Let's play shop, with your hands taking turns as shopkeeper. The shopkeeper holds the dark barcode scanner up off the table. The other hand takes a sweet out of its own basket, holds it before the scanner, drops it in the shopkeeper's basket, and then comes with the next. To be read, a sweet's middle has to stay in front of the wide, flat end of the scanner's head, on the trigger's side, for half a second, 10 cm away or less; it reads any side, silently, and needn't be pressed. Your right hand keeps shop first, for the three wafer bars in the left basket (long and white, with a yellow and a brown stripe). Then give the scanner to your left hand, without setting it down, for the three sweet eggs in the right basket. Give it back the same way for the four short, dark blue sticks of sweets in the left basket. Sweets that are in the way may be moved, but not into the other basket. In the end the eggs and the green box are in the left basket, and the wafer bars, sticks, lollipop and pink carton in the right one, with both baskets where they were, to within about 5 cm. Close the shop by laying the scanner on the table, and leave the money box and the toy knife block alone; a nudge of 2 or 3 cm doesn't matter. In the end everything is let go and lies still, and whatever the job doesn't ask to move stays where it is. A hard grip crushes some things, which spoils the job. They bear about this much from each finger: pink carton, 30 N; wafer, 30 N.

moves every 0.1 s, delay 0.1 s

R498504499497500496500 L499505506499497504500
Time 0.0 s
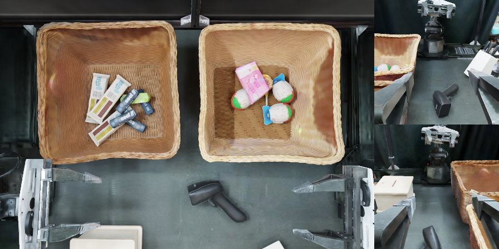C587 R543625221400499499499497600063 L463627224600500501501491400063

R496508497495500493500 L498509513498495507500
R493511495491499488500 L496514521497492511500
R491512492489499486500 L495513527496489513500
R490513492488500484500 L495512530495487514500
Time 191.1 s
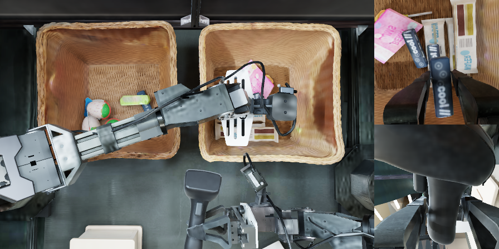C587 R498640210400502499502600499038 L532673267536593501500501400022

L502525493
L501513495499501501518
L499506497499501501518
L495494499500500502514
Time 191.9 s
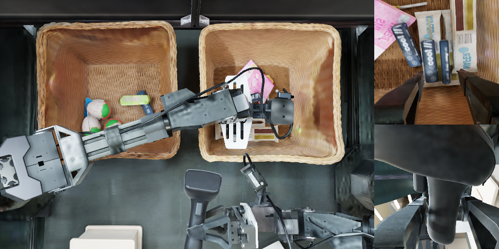C587 R498640210400502499502600499038 L530675266531595500500500400038

L462441522500497500500
L460442523501497500500
L457446520500498502500
L457450519500498502500
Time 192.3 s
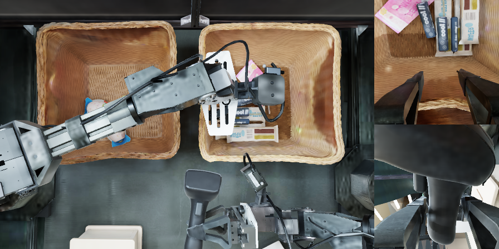C587 R498640210400502499502600499038 L518656273530595501504500400038

L457451518500498502500
L458461515
L457474511500498501500
L470488505
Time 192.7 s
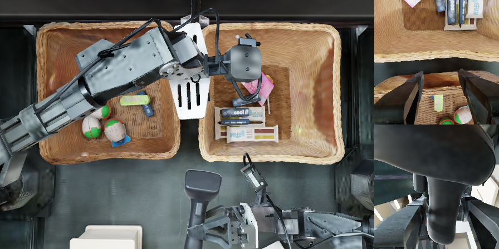C587 R498640210400502499502600499038 L504642280528596502507500400038

L471505501
L469518498500499502500
L469520497
L469523498500499501505
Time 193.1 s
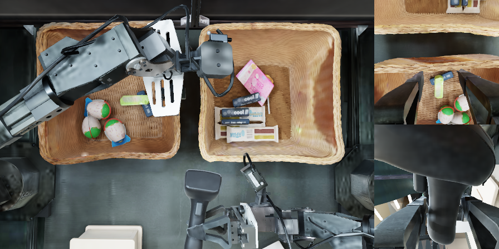C587 R498640210400502499502600499038 L494643280527596502508500400038

L468527497500499502505
L467529497
L477522497499499502500
L476523498
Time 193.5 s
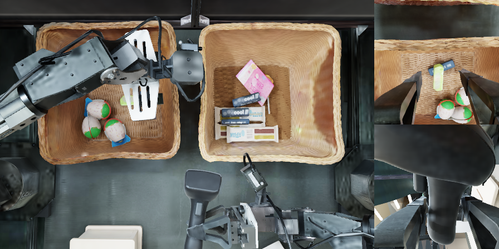C587 R498640210400502499502600499038 L484651279526597503510500400043

L472527497499499502500
L470528497
L477522498499498502500
L480520497
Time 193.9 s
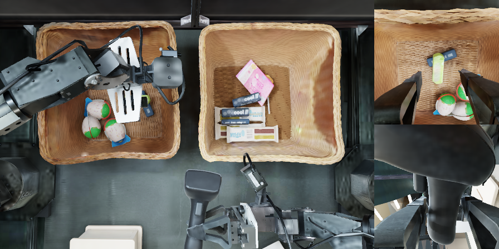C587 R498640210400502499502600499038 L475658278525597503511500401043

L482519497
L483518497
L485516497
L487513498499499502500
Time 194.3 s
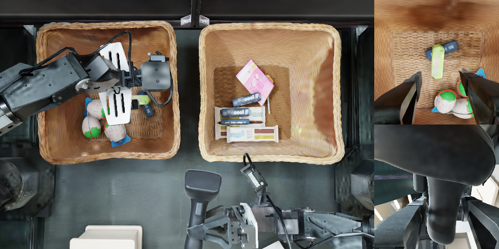C587 R498640210400502499502600499038 L470663278525597503512500401043

L490512498
L490512498
L490511498
L490511498
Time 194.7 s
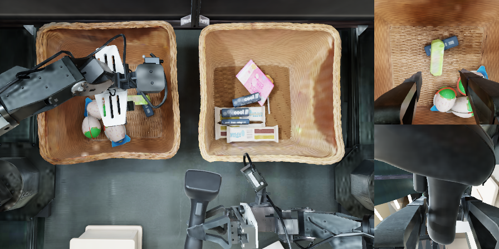C587 R498640210400502499502600499038 L467665277524597503513500401043

L491510498
L492509499
L495507498
L497505498
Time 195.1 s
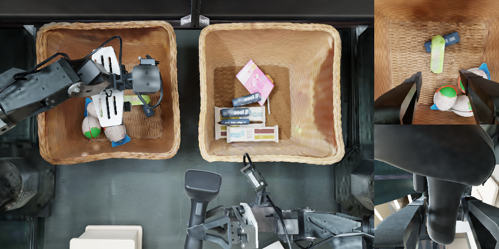C587 R498640210400502499502600499038 L466667277524597504513501401043

L497506498
L497506498
L497505499
L498504499
L498504499
L499503499
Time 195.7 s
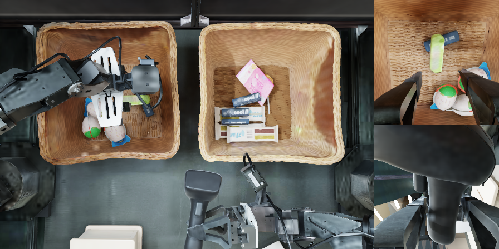C587 R498640210400502499502600499038 L465667277524597503513500401043

L499503499
L499502499
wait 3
L499513501500502502500
L498524501500504503500
L497535501500505504500
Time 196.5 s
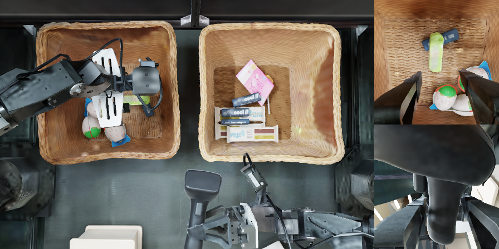C587 R498640210400502499502600499038 L465670277522598502511500401043

L497539502500505504500
L497533502500504503500
L498534501500503502500
L498537501500502502500
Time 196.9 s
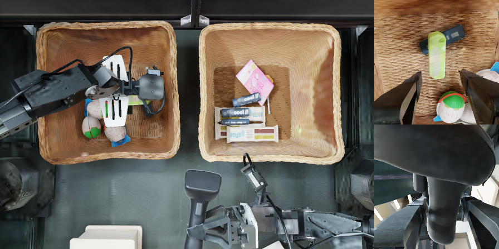C587 R498640210400502499502600499038 L464683277518598500505499400043

L498532501
L499528501500501501500
L499527500
L500520500
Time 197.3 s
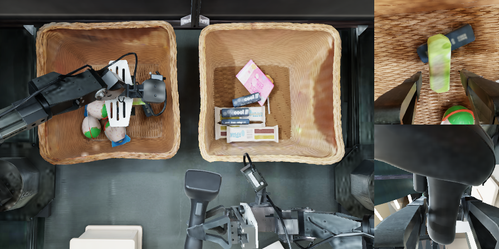C587 R498640210400502499502600499038 L463694277516599500503499400043

L500513500
L500505500
L500502500
hold
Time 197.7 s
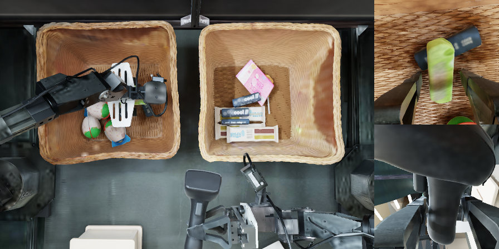C587 R498640210400502499502600499038 L463698277516599500503499400043

hold
L500500499501501500460
L499500500500500500460
L500500500500500500472
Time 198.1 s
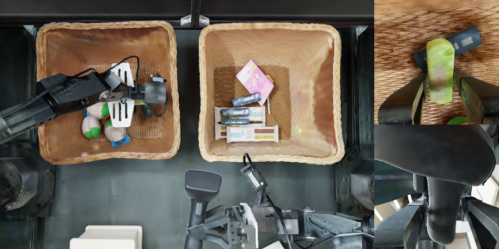C587 R498640210400502499502600499038 L463698277516599500503499400027

L501499500500500500476
L500499500500501500476
L500499500500500500476
L500487500
L499473501501501500490
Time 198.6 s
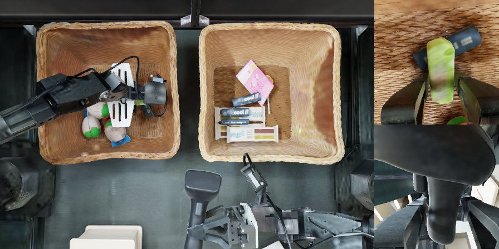C587 R498640210400502499502600499038 L463698277516599499503499400025

L499463504502503501490
L499459508503506502490
L500472507502504501490
L502483505502502499490
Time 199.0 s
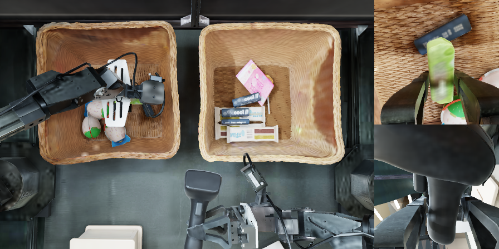C587 R498640210400502499502600499038 L461690277512599499499499400025

L503490505
L504491504
L504492504
L504492504
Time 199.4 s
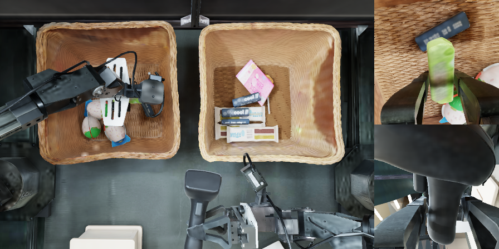C587 R498640210400502499502600499038 L461688277511599499498499400025

L503494503
L502497502
L501498501
hold
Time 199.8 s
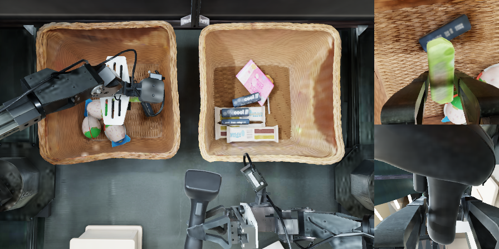C587 R498640210400502499502600499038 L461686278513599500498500400025

hold
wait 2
L495497505501506504490
L490495508502512508490
L485496511502516510490
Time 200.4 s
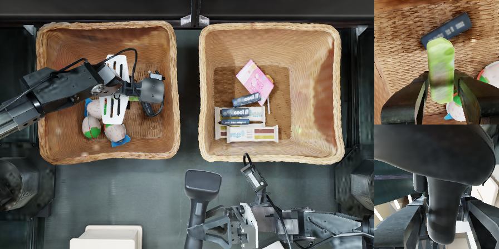C587 R498640210400502499502600499038 L461685279511599501493501400025

L483501512502517512490
L482504512502518513490
L481506512502518513490
L482507512502517513490
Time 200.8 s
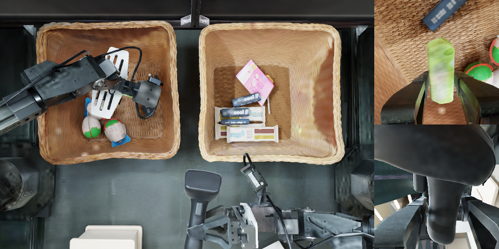C587 R498640210400502499502600499038 L455683283499600503471503404025

L483509512502516512490
L486516509502513510490
L489523507501510508490
L492530503500506506490
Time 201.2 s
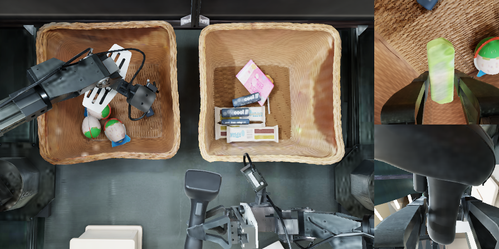C587 R498640210400502499502600499038 L451685288488599508453502412025

L492535499499503505490
L493530497498501504490
L494524496498501503490
L494516495498500502519
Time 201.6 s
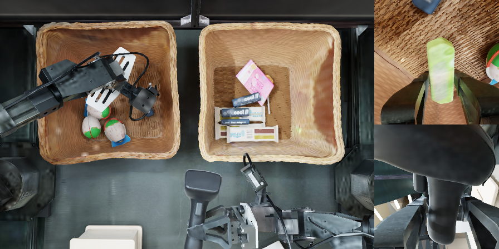C587 R498640210400502499502600499038 L450693289486599509449501414025

L494511495498500502519
L493509495498499503516
L494508495498499503500
L494509495498500503500
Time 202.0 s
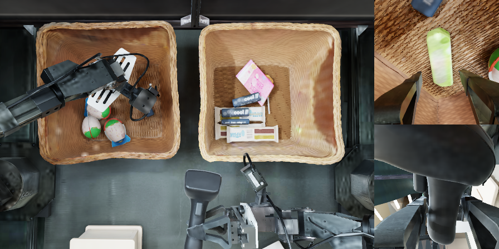C587 R498640210400502499502600499038 L450694289486599509449501414043

L494508496
L495506496
L498493497
L501479498499501499500
